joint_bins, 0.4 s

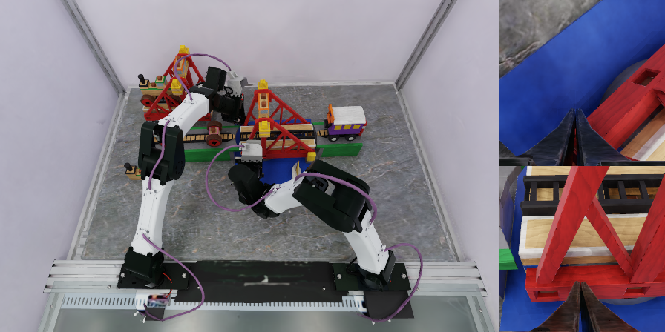R joints 58 125 60 47 59 16, 372 28 62, 99 -3 -16, -3 -100 -1, 0. L joints -17 143 123 -34 31 -3, 528 52 47, 32 -63 -70, -49 -75 45, 0. Camera -110 4 850, 49 3 -87, 1 -100 -3

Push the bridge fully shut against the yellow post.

133 128 127 122 131 131 0 132 135 145 125 127 130 0
